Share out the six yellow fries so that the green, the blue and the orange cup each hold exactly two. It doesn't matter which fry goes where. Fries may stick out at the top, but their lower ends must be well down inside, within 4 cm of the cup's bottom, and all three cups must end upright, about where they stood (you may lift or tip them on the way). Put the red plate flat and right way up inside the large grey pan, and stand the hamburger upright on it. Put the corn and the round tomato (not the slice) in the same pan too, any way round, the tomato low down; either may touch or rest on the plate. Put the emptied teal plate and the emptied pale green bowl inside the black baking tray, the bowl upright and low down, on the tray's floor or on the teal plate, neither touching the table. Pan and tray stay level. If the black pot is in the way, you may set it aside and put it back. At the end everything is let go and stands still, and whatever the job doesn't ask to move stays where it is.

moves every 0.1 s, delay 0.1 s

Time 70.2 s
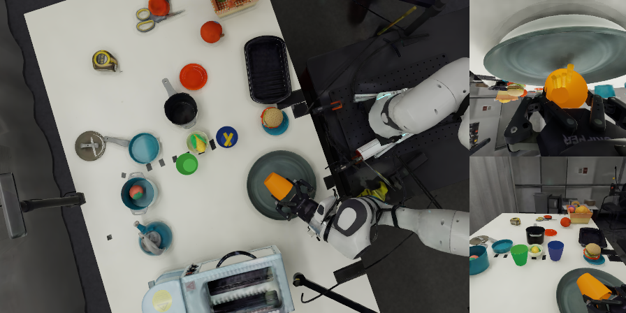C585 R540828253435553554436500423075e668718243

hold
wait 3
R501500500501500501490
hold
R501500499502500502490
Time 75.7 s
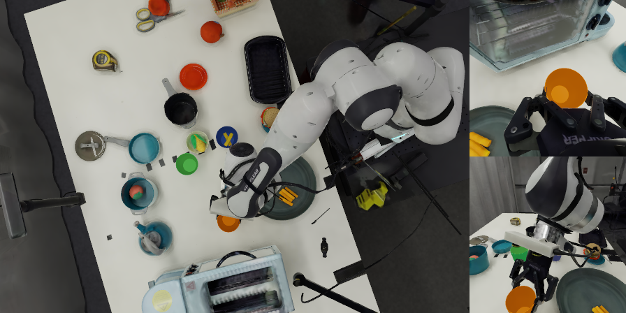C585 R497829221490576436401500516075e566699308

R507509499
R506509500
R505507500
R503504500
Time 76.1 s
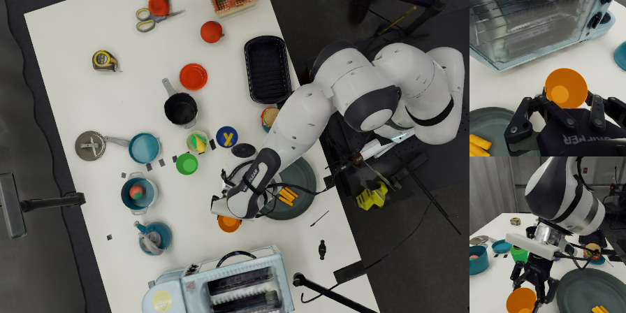C585 R499831221489576436401500517075e566699308

hold
hold
hold
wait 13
R501500502500500500514
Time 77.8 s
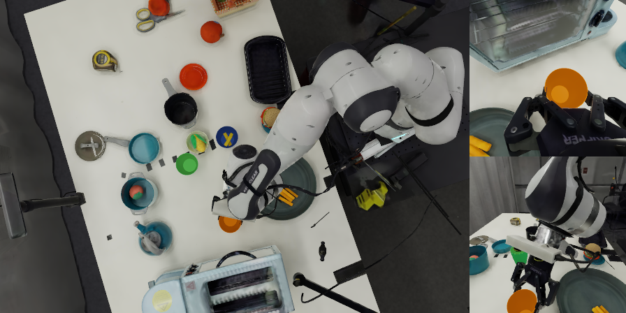C585 R499831220489577437402500517075e566700308

R501499502500500500514
R501499502500500500514
R501499502500500500509
R501487507
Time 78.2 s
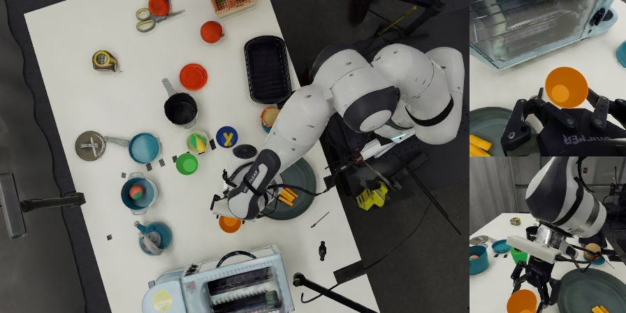C585 R499831221489577437402500517089e566699308

R502476514
R514464525507492505500
R527457534513483508500
R545463536522470512500
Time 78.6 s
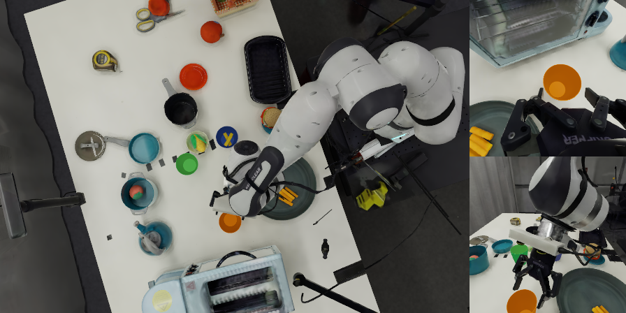C585 R500825227488579440401495513089e571693307

R558472536528461514500
R565484531532455513500
R568493526533453511500
R567499524532452508500
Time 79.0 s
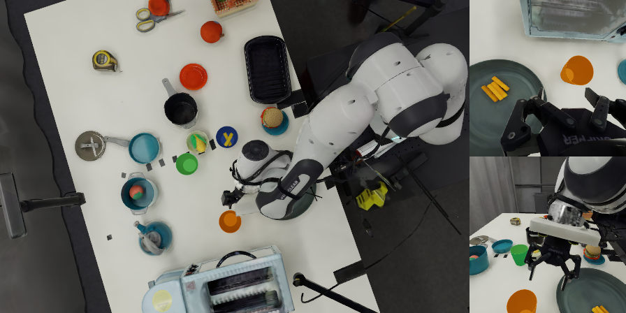C585 R514820237495592462407482467089e585679302

R566503524531451505500
R561507524526456501500
R556510523523461499500
R539512517515474499500
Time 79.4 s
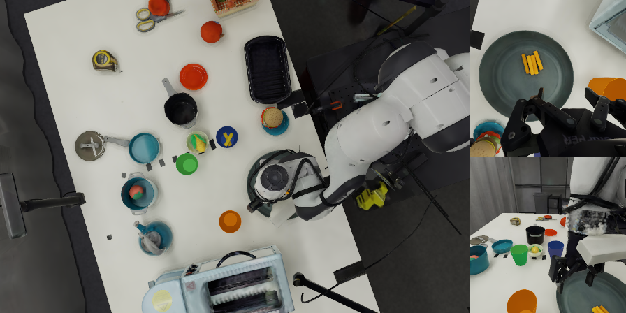C585 R533823244503599488434493425089e595673295

R525514511510484499500
R512510505506492499500
R504507502504496500500
R500504499502497500500
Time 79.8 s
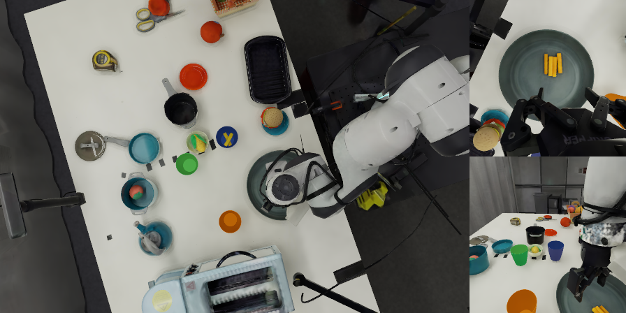C585 R539825247504600496444499417089e597672294

R500503498
R500503497
R500503497
R500503497
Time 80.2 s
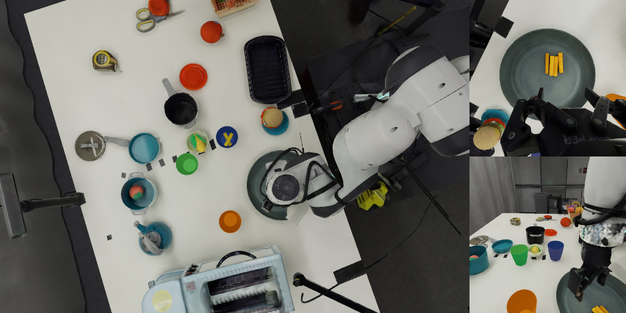C585 R539825248504600496445499417089e597672294

R500503497
R500503497
R499502498
R498501498
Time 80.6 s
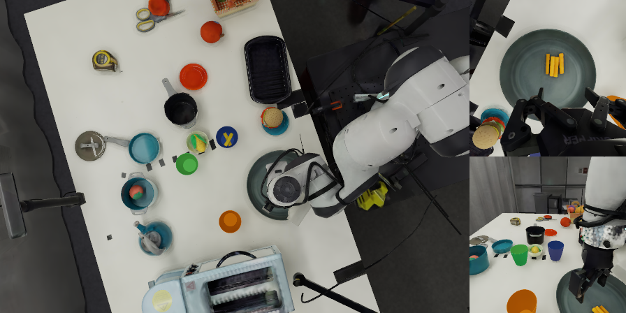C585 R539826247504600497446500416089e597673294

R497501498
R498500499
hold
hold
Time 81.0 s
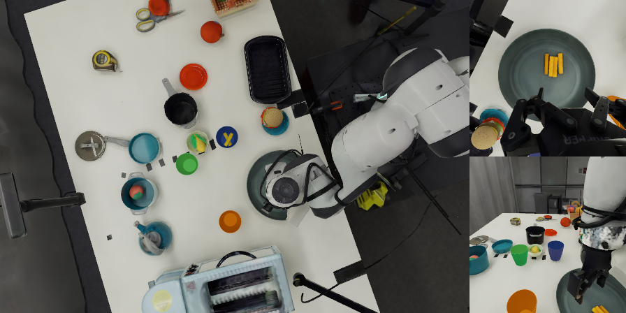C585 R539826247504600497446500416089e596673293

hold
hold
R504506505500503500460
R508512509500505500460
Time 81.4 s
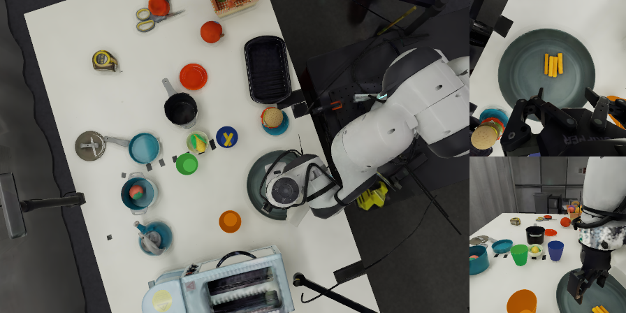C585 R539826247504600497445500416088e596673293

R510520511500506500460
R510525512500505501462
R507528508499503502472
R504528505499502502481
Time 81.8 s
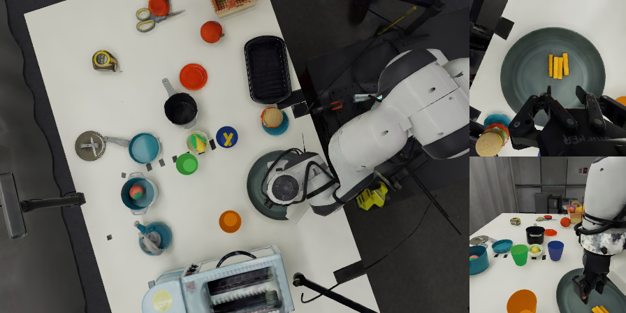C585 R541832250506600498441502419048e593675292

R502525502499501502491
R500521500
R499515499
R497511498
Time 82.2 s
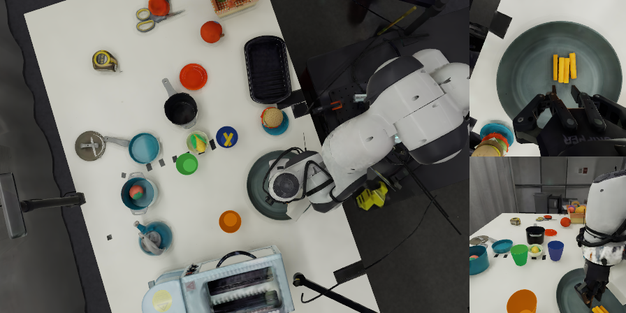C585 R543839251506600498440502420039e589679290

R496507497
R496505498
R496504497
R497503498
